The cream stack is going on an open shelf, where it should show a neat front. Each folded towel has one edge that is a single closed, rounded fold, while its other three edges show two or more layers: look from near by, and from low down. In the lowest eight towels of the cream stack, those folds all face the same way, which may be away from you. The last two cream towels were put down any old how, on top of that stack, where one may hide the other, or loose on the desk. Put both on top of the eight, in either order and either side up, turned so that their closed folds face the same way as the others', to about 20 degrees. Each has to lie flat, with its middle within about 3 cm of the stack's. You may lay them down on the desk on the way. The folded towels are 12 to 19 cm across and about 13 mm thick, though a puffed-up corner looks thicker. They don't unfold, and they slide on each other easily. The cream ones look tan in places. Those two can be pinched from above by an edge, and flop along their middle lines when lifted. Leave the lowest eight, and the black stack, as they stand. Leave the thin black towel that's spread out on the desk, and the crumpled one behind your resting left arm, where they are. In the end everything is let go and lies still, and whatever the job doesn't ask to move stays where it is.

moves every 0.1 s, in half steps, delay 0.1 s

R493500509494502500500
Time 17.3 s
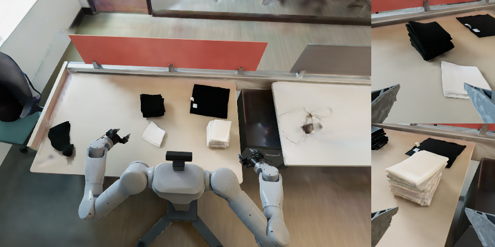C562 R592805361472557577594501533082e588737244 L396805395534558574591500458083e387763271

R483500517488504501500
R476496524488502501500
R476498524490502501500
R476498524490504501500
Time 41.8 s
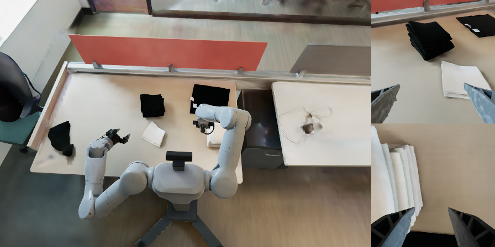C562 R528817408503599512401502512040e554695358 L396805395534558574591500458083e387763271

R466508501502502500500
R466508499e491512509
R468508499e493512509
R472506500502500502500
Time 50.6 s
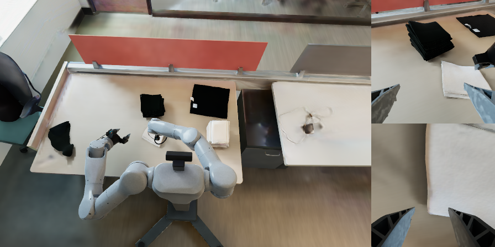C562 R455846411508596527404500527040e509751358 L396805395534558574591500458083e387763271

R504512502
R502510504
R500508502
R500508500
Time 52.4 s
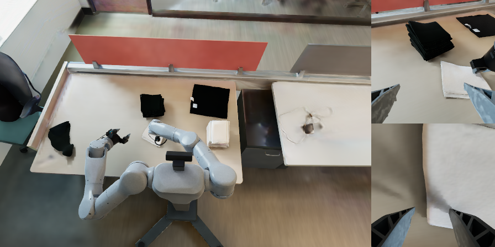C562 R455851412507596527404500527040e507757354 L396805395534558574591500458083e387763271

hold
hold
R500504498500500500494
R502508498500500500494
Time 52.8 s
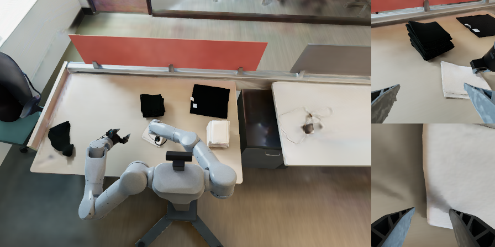C562 R455851412507596527404500527039e507757354 L396805395534558574591500458083e387763271

R502510500
R504508500500500500464
R504506500500500500465
R510506499500500498480
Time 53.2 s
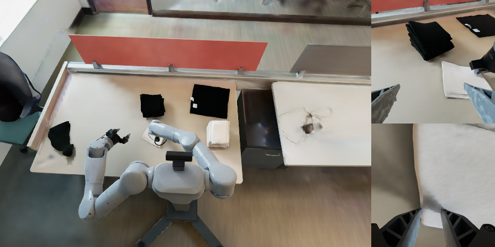C562 R454852411507596527404499527015e506757353 L396805395534558574591500458083e387763271

R502504502500500500492e495508492
R502500502500502500492
R502500500500502502492
hold
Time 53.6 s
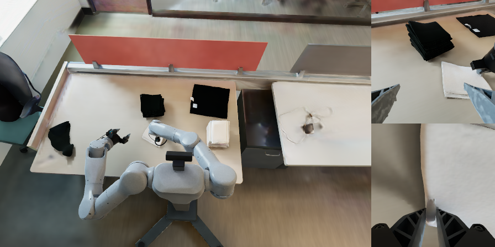C562 R455852411507596527404499528009e507758354 L396805395534558574591500458083e387763271

Re492500495
Re489500493
Re489502493
Re489502493
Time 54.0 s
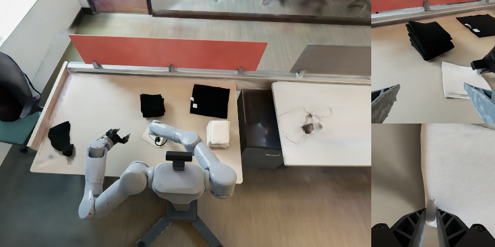C562 R455852411507596527404499528009e508758354 L396805395534558574591500458082e387763271

Re487502493
Re487500493
Re487502493
Re487502493
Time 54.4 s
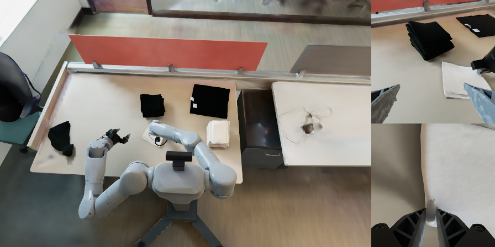C562 R455852411507596527404499528009e508758354 L396805395534558574591500458082e387763271

Re487502493
Re487502493
Re487502493
Re487502493
R498490502502500498492
R494478502506500498492
R490468505508500497492
R491464509508498497492
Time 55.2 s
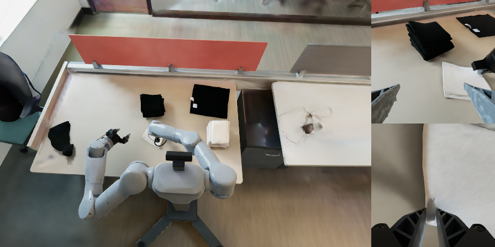C562 R454850410508596528404500528009e509757355 L396805395534558574591500458082e387763271

R491464511508500497492
R489464511510500497492
R487462511510498499492
R487466509508498499492
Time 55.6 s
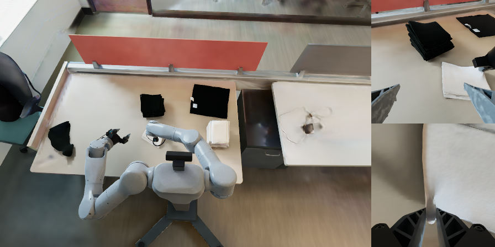C562 R453845410510594532404501528009e509754356 L396805395534558574591500458082e387763271

R487470511508500499492
R481472514508500499492
R473470510506498500492
R475470512506500500492
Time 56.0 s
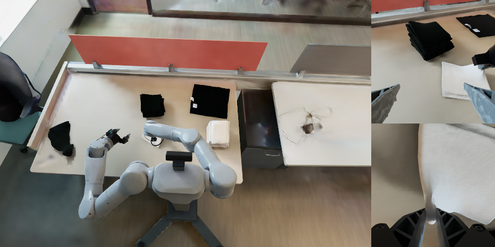C562 R450840411511593535404501528009e508752356 L396805395534558574591500458082e387763271

R475470512508500499492e477498488
R475470512508500497492e485510485
R474474504504500500492
R481490493
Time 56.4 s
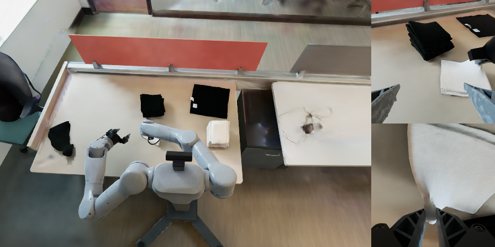C562 R446835413512591540404501527009e504753354 L396805395534558574591500458082e387763271

R490498497
R494500500
R496498502e498490504
R498496506e498488504
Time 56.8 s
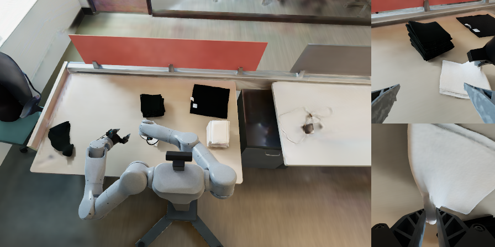C562 R445834412511591539404500527009e504756352 L396805395534558574591500458082e387763271

R498494506e498488504
R498496506e498488506
R498496506e500488506
R498496504e500488506
R498498504e500490506
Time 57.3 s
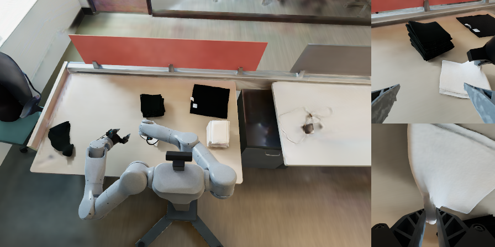C562 R445834412511591540404500527009e504756352 L396805395534558574591500458082e387763271

Re500490506
R494488502500498500492
R488478503502494500492
R484474501502494500492
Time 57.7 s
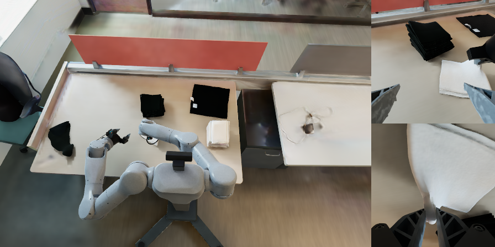C562 R444833413511591540404500526009e504755352 L396805395534558574591500458082e387763271

R482474499502494500492
R486480499
R486480499500496500492
R484478501500494498492
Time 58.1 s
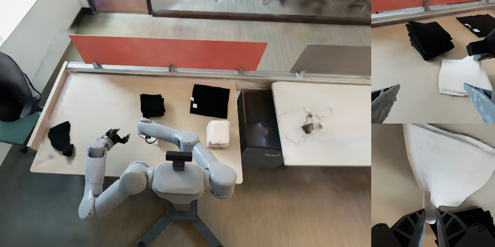C562 R442828413509590542403499523009e504754353 L396805395534558574591500458082e387763271

R484474501502494498492
R482474501502494498492
R486480501
R490478501500494498492
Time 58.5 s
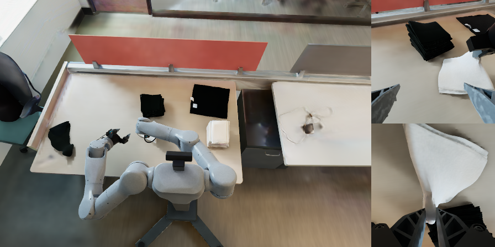C562 R439823413507590543402499518009e504753354 L396805395534558574591500458082e387763271

R490474501500492498492
R488472501500492498492
R488472501500490498492
R490470501500490500492
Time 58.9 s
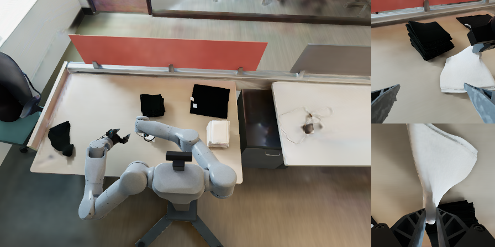C562 R438819414506590544401500513009e504751355 L396805395534558574591500458082e387763271

R490470499500490500492
R494470500498490500492e509472513
R494474502498492500492e507470513
R499470510504492500492
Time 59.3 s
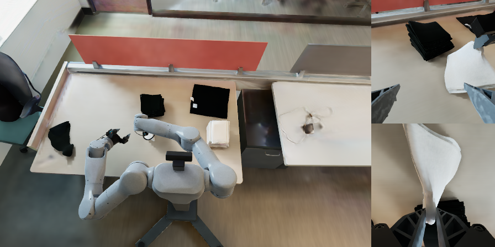C562 R435814413502591542400499506009e504747356 L396805395534558574591500458082e387763271

R496472504502490500492
R496472500500490500492
R496470502500490500492
R494470502500490500492e509470511
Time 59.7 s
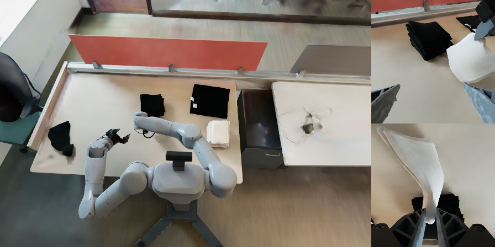C562 R434807414499590544400500498009e506742358 L396805395534558574591500458082e387763271

R496470502500490500492e507466509
R498468506504490500492
R498474504502492500492
R502476500500490500492
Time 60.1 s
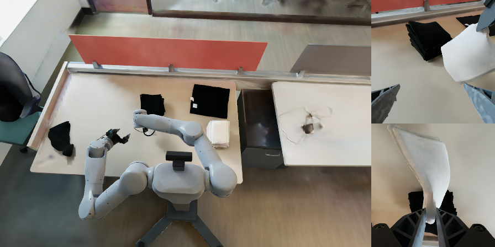C562 R433801414496590544400500491009e508737360 L396805395534558574591500458082e387763271

R506472500500490500492
R510470499500490500492e523466512
R510470499500490500492e523460512
R515468507502490498492
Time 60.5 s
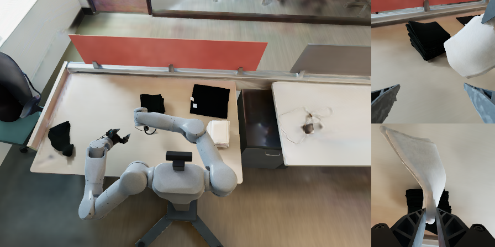C562 R433796413492590543401499484009e511733362 L396805395534558574591500458082e387763271

R512472503500490500492
R510472499500490502492
R508476499500492500492
R516482499500494500492e525468508
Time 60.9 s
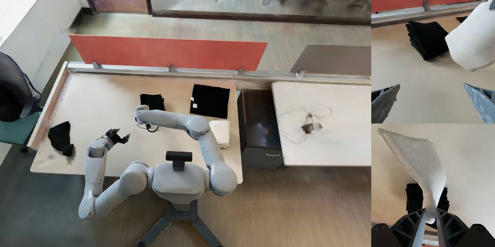C562 R435791413490590543403500477009e515729364 L396805395534558574591500458082e387763271

R524486496500492500492e535464509
R532484503502490498492
R532486499500490500492
R530488496500490500492
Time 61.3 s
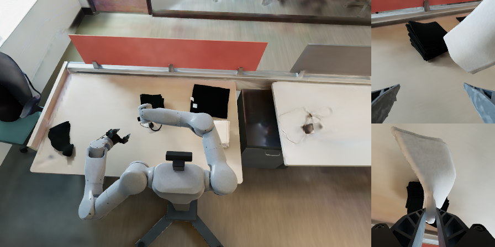C562 R439787413487590542405500470009e522724366 L396805395534558574591500458082e387763271

R530488496500490500492
R528486498500492500492e538474503
R524488500500492500492e532472501
R528490500502492500492
